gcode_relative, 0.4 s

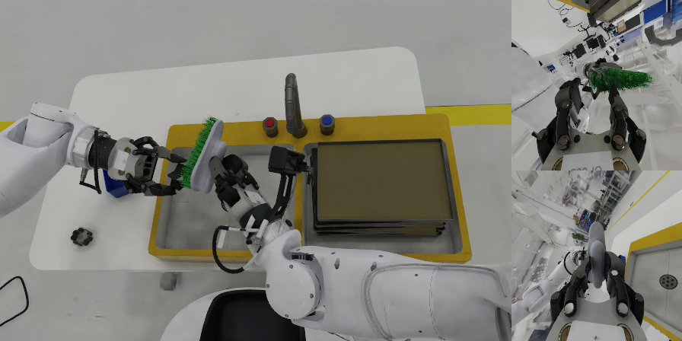R 431 -35 293, 82 57 5, 30 -36 -88, 23. L 420 51 271, -27 -93 -23, 84 -35 42, 47. Camera 145 -211 867, 42 17 -89, 4 -98 -17

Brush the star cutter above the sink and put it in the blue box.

T1 G91 G1 X-12.7 Y-26.5 Z5.6 A0.0 B0.0 C0.0 S0.0
T2 G91 G1 X14.4 Y39.4 Z-2.7 A6.1 B-3.8 C-1.2 S40.4
